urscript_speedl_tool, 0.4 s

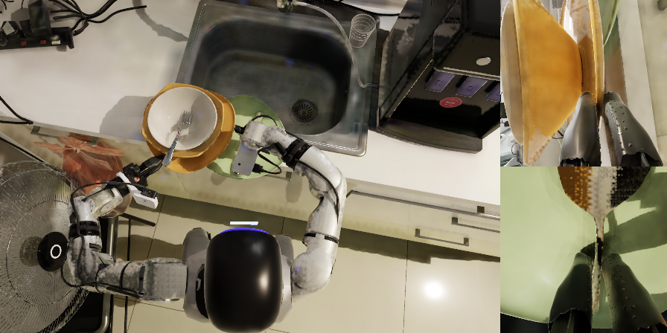R 6 927 388, -9 96 27, -94 -17 31, 6. L -220 895 326, 73 21 65, -12 98 -18, 6. Camera 950, 1 94 33, 100 -1 0

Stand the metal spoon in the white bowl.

speedl(in_tool([-0.081, -0.075, -0.132, -0.01, -0.16, -0.10]), a=5) # right
rq_move(255) # right
speedl(in_tool([0.025, -0.004, 0.022, -0.01, -0.02, 0.00]), a=5) # left
rq_move(255) # left
